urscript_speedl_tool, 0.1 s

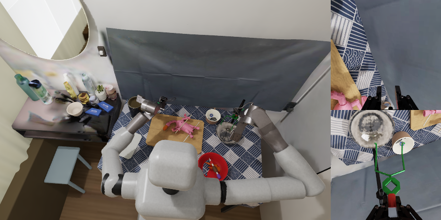R 405 917 596, 11 81 57, -90 -17 41, 14. L 2 1061 784, 34 65 68, 26 -76 60, 25. Camera 1243, 0 83 56, 100 0 0

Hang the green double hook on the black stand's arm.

speedl(in_tool([-0.010, -0.012, 0.004, 0.00, 0.00, 0.00]), a=5) # right
rq_move(255) # right
speedl(in_tool([0.000, 0.000, 0.000, 0.00, 0.00, 0.00]), a=5) # left
rq_move(162) # left
